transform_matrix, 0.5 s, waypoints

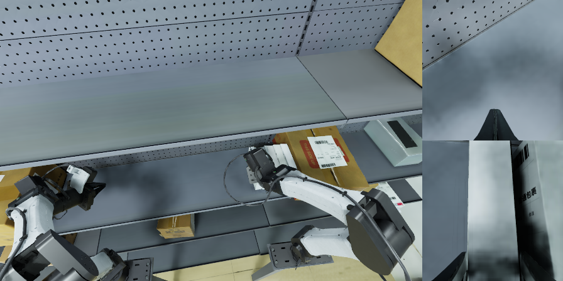R 303 -225 91, 64 -15 -75, 0 -98 19, 39. L 260 369 154, 64 -46 -62, -58 -82 1, 0. Camera -96 -7 807, 62 -4 -78, -10 -99 -2
right matrix: 0.766 0.000 0.643 0.303 0.123 -0.981 -0.148 -0.225 0.631 0.192 -0.751 0.091; gripper: 0.039
left matrix: 0.507 -0.577 0.641 0.260 -0.353 -0.817 -0.457 0.369 0.787 0.005 -0.617 0.154; gripper: 0.000

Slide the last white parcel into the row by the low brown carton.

right matrix: 0.772 0.017 0.635 0.296 0.106 -0.989 -0.102 -0.217 0.627 0.146 -0.766 0.137; gripper: 0.040
left matrix: 0.506 -0.577 0.641 0.260 -0.353 -0.817 -0.456 0.369 0.787 0.005 -0.617 0.154
